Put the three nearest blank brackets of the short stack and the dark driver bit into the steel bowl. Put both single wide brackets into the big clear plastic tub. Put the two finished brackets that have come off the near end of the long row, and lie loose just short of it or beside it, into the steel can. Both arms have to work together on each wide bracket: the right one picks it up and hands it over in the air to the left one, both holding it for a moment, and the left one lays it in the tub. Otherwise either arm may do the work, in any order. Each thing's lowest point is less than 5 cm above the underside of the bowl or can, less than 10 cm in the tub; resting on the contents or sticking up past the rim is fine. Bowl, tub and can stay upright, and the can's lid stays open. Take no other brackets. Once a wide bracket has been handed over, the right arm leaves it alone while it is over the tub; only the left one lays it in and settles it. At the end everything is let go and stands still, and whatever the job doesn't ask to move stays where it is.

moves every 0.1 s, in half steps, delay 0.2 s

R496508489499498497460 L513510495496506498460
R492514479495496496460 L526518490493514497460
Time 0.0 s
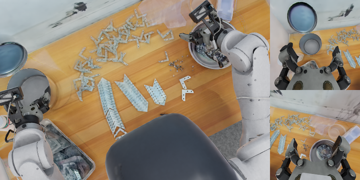C581 R546771356446559560576504565121e597761247 L417761295475554580595500530121e462759179

R485524465494492493460 L541530481487522494460
R481528457492490492467 L550534476485526494467
R481532453491488492479 L553538473483528495479
R479532452491488490491 L553540473483528495490
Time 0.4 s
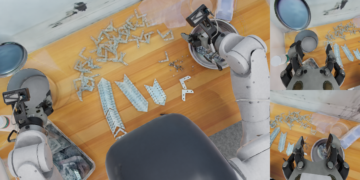C581 R545774351446562557574503567072e598761246 L424765293486560579598498518073e461758177

R478534449491488490500e527492483 L557540474483530493500
R479534447491488490500e530490485 L557544474482530492500
R483534449491488490500 L557544474481528494500e454486480
R481534448491490490500 L557542474483530495500e446484479
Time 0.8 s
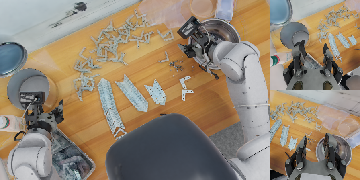C581 R541781342446569549569503572058e600760242 L435772287505569572600494498058e457757174

R481534448491490490500 L556542472483532495500
R479532447491490490500e525490493 L555542474483530495500
R480532450491494490500e524490495 L556542476485522496500e460486492
R483534449491496490500 L556540476484514497500e460484487
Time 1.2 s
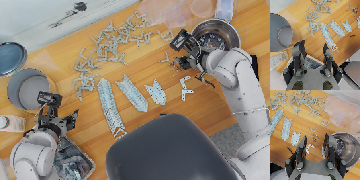C581 R537787332448575541564502577058e603759240 L447781282523576560597488478058e449754171

R481534448490502489500 L558542472486502503500
R481534448489508491500 L559540475489492504500
R476532449491512492500e499498478 L564540473491486505500e524500473
R477532447491516492500e499498478 L564540473491482507500e523498473
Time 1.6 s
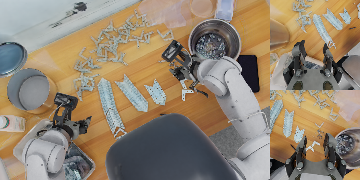C581 R534794323454581536565502576058e605758237 L457789277525582551596486475058e446753169

R476532444491514492500 L565540469491484507500
R477532447491514492500 L566540472491482505500
R475532446491516492500 L566540472491482505500
R475532446491516492500 L568540473491482507500
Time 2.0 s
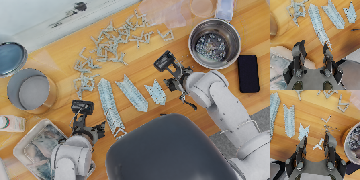C581 R531800314464586536573502568058e603758233 L468797272514586549599490489058e453753165

R476532449490514493500e482502481 L561538474491484505500
R480528455492512494500e486502487 L554532475492486503500
R485522463493508495500 L543526481494488504500
R491514476494504498500 L529516488497496503500
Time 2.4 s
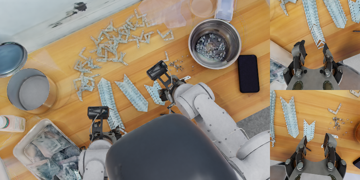C581 R527806305474590535581500559058e598759228 L478804268503589545600495503058e462754163

R494512482495504496500 L522514490497496501500
R494512482497506497500 L517514490497494503500
R490510483496506498500 L522514490495494502500
R493510486 L518512493
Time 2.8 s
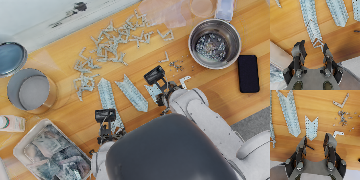C581 R525809301478591534583500556058e597759227 L483807266498590543600498509058e467754162

R495510487497504497500 L516510494497496501500
R495508487 L512510492
R493508486496502498500 L514508493497496501500
R497504492e493500495 L509506495e497500501
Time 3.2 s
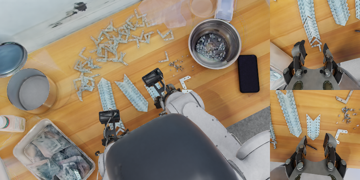C581 R524810299480592533585499553058e595760225 L486809264496591541599499512058e470754163

R497506492 L511506496
R498504495e495500496 L505504498e488502503
R498504495498502499500 L505504498
R500504496
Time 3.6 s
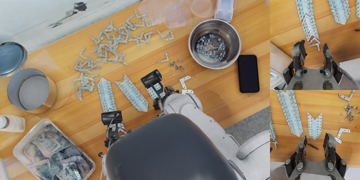C581 R523811297481593532585499552058e594760225 L488810263494591540599500514058e470755163

R499502497
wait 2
R497514497496502498500 L499514497
R498524495495504496500 L496526494498502499500
R497522497495504496500 L494526493
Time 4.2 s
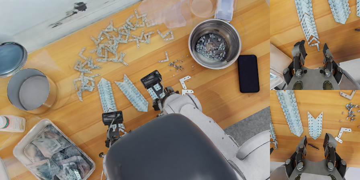C581 R523812297482593532586499551058e593760224 L489811263495591540599500514058e469755163

R498518499 L495522496
R499516502496500498500 L498518499
R500516500 L499516497
R499514502496500498500 L499514497
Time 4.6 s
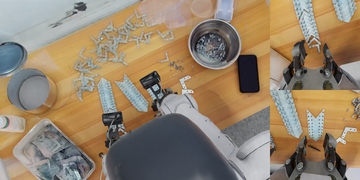C581 R523816296484594529587499550058e591760225 L488815263495592540599500513058e468755163

R499510502e485502496 L499512497497500501500
R499510502e483502493 L499514497
R500512500496500498500 L499512502
R503512497 L499508502
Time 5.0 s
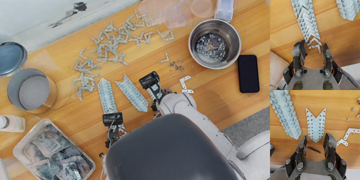C581 R523819296485595527587499550058e590761225 L488818262495592539599500513058e469755163

R502506501 L499504502e512500498
R503504499 L500504500e512500498
R503506499 L500504496
R504506500 L500504496
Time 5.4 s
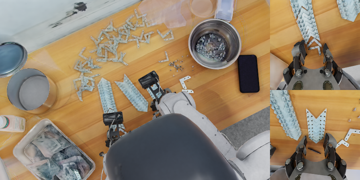C581 R523819296485595526586499550058e588761225 L488819263495592539599500513058e469755163

R504506500 L500504496
R504504500 L500504496
R504504500 L500504496
R504506500 L500504496
R504506500 L500504496
R504504500 L500504496
R504504500 L500504496
R504506500 L500504496
R504506500 L500504496
R504504500 L500502496
R504502500 L500502496
R504502500501500498480 L500502496498500499479
R503502499501500498480 L500502496498500499479
R504502500500500500487 L503502497498500499486
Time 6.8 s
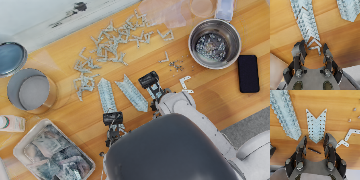C581 R523819296485595526586499550055e588761225 L488819263494592539599500513055e470755163

R504504500498502499493 L503502497498500499491
R504504500498502499492 L503502497498500499491
R504502500499500497492 L503502497498500499491
R504492500502500501490 L503492497
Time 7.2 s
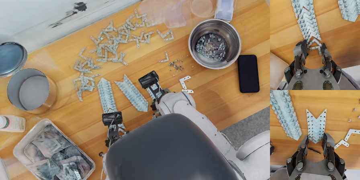C581 R522819296485595526587499550046e588761225 L487819263494592539599500513047e470755163

R503482499504500502490 L503482497500500500490
R502462501509500504490 L491462507
R499448502512500507490 L477444514506500501490
R498464499507500505490e502494479 L478458517508500501490
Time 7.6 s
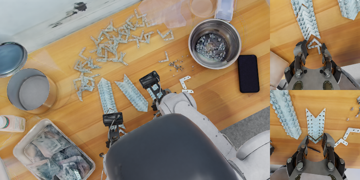C581 R523817296485595528587499550046e589760224 L488818262495593537599500513047e470755163

R498486499e495498487 L488480512
R496496498 L497494507
L497494507
L497492507
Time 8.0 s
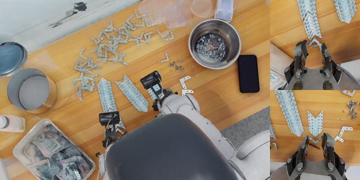C581 R523812296483593531587499550046e589760222 L486812263495592539599500513047e469754162

L497494507
L498494506
L498496504
hold
hold
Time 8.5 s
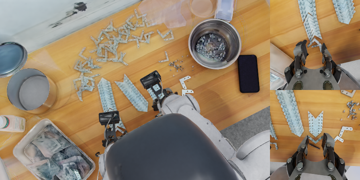C581 R523812296483593532587499550046e590760221 L485812263495592540599500513047e469754162

hold
R509500510506498501490 L488494508502494496490
R517498522511498500490 L474488515503488493490
R530496532514498497490 L458480528507482488490
R535494539519498497490 L449474533509478484490
R540492543521498496490 L441472536509474484490
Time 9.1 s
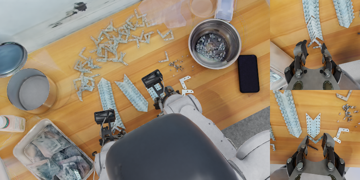C581 R525811299483592536586497550046e592759221 L482810265496591541598496518047e469755163

R542490544521498496490e525490491 L440470538509472484490
R542484544521498496490e525490493 L441468536509472484490
R540482543521500496490 L443466536510474482490
R540478543521498496490 L444466535510474482490
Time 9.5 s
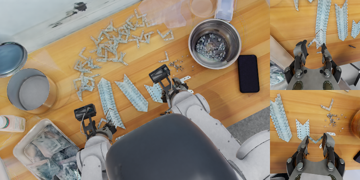C581 R532809308483586549586488550046e597758220 L471804272499589546592484534047e469756165

R540476543521498496490 L444464535509474484490
R540476543519498497490 L445462533509474484490
R538476543517498496490 L446460535510474482490
R540476543510500498490 L444462535510474482490
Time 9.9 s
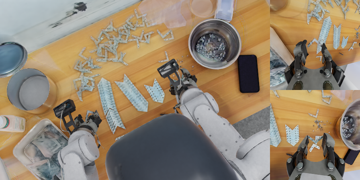C581 R539805317484578561585479549046e602756220 L460798279500586552582470549047e470757170

R538478543 L444464535510474482490e488506532
R540478548494500498490 L445468533510474482490e482506532
R539478551487502499490 L442470534509474484490
R539478556485502500490 L441474536509474484490
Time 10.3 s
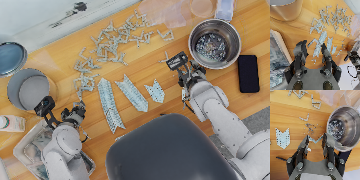C581 R547801324485576563584476548046e606755223 L449790286501582558568457560047e470758177

R540484554485502500490 L443474536510474482490
R542494555486504498490 L441476536510474482490e484502541
R539502551485504500490 L440476538510474482490e482500542
R537512551485502500490 L439480537507474483490
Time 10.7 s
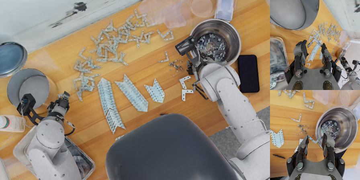C581 R554799332486583553585483550046e605758234 L438784293499578563550446567047e469759185

R538518549483502499490 L440480538510474482490
R537526546483504499490e517490568 L442488538510476482490
R535528545483504499490e521484568 L440496538510474482490
R534532538484502497490 L443502536508476482490
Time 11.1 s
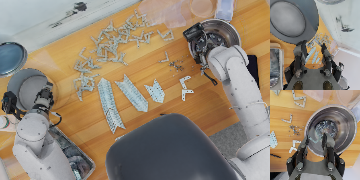C581 R561802340486590542585490551046e605758246 L425780300496574567531437571047e466759194

R524530530487502499490 L454506532507480483490
R517526522489502500490 L463506525506484487490
R511522515491500501490e519482537 L472506519504486491490
R510518513492500499490e527478533 L476504516503488493490
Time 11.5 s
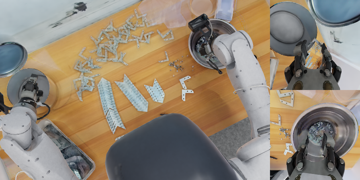C581 R567809347487594533586495550046e607756256 L415780307493571571513430571047e466758203

R514514513494500498490 L481504514503492493490
R509510510496502498490 L486504512503494493490
R505510509496500500490 L487504510502494494490e508494521
R504508506e521482522 L490504509502496496490e509494519
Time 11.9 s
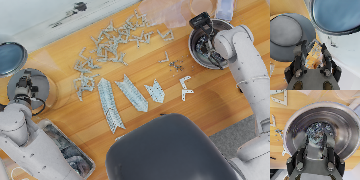C581 R568812348487595527586498550046e610754261 L410781310491569572504428570047e466757208

R506508507496500498490e527478523 L492502509502496496490
R510506507 L493502506502496496490
R506506507498502499514 L497502503
R504504506500502500512
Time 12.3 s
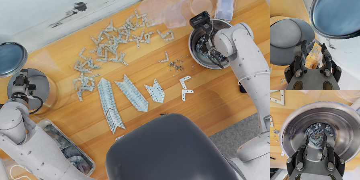C581 R569814349487596525586499551046e612752264 L407781312491568572500427569047e467756211

R502502505500500500509e516486509
R500500504e516486509
R507500505
R503500503
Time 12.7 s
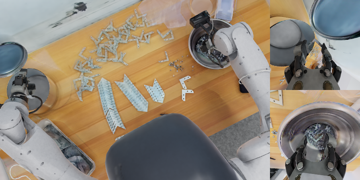C581 R569815349487596524586500550057e613750265 L407781312490568572499427569047e467756211

hold
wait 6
R492478492504500502500 L499512502
R485456485506500502500 L497524501496500498490
R476442475507500503500 L498542499494500499490
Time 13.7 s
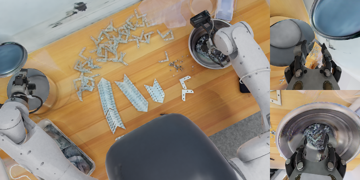C581 R569814350487596525587499550057e614749265 L407782312491568573499427568047e467756211

R474440469507500503500e540476489 L494548499491500501490
R480456476506498502500e542470498 L496540498494500499490
R481462472508496501500 L496540500494500499490
R472460464510498502500 L494550499492500499490
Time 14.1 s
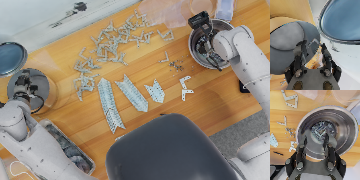C581 R564804345484594529587499549057e618748263 L407789312491571570498430571047e467755212

R462460456509498504500e530480485 L497556497486500498490
R462464456509500504500e532474492 L493552495483500499490
R463482454510498502500 L494548498481502498490
R459496450510496502500 L495548496481502498490
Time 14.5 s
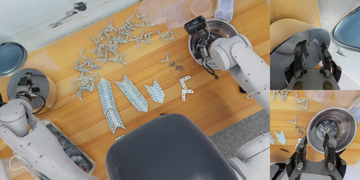C581 R558796339482592535587498549057e624744260 L406799312492576564497436576047e465755214

R454512445509498504500 L497548497480502500490
R450520444508498506500e507502475 L497550497478500499490
R452528440505498504500e502502479 L498528499487500499514
R457528442504496502500 L499514497496500500510
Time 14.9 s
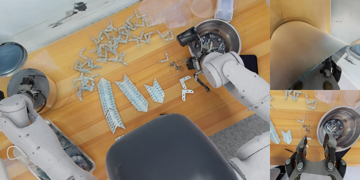C581 R550795331480588543587496549057e626744257 L405809311493584553497446584047e461753217

R456530446 L500494496504500502507
R454532445496500500500 L502482496508502501500
R453534447492500499500 L504462500517500501500
R453534452489498500500 L504446502521500502500e532510486
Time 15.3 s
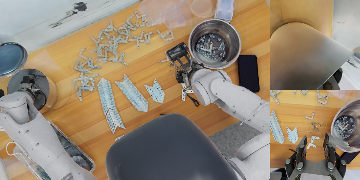C581 R542800321479587545587495549057e624745253 L405810311493585552497447585056e460753218

R455532452489498500500 L504440500523500503500
R454530454492500499500 L504438502523500503500
R454520454492500499500 L504442500516500503500
R457512458492500499500 L504448500510500502500
